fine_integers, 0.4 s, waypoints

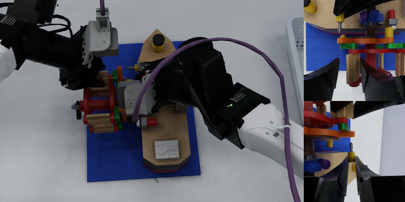R 351 24 159, 40 80 -46, 68 8 73, 12. L 339 104 159, 7 -76 -64, -100 -8 -1, 35. Camera 4 4 860, 37 0 -93, 2 -100 1
35086,2357,15858,-13298,-22562,-15964,1223,33881,10396,15943,17805,-16435,8377,3506

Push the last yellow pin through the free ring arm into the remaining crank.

35085,2358,15877,-13283,-22596,-15961,0,34475,10464,15087,17941,-16381,8266,3486
